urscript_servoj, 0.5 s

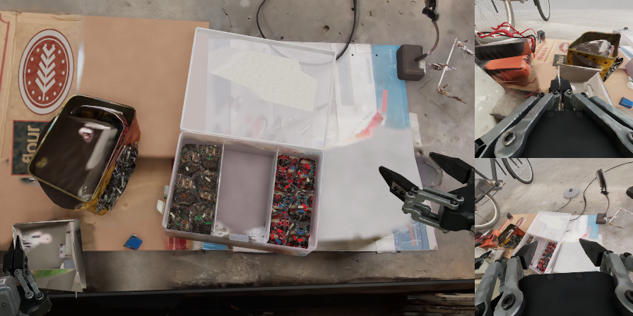R joints -65 20 6 108 79 -17 2, 503 -262 225, 70 41 -59, 32 -91 -26, 83. L joints 84 -64 -4 -96 -27 -7 -35, 433 253 65, 90 17 -39, 19 -98 0, 2. Camera 292 2 849, 33 -8 -94, -1 -100 8
servoj([-1.1389, 0.3482, 0.0977, 1.8898, 1.3764, -0.2990, 0.0331]) # right
rq_move(46) # right
servoj([1.4658, -1.1184, -0.0770, -1.6711, -0.4708, -0.1158, -0.6113]) # left
rq_move(249) # left

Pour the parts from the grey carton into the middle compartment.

rq_move(49) # right
servoj([1.4524, -1.1211, -0.0881, -1.6292, -0.4945, -0.1411, -0.5846]) # left
rq_move(255) # left
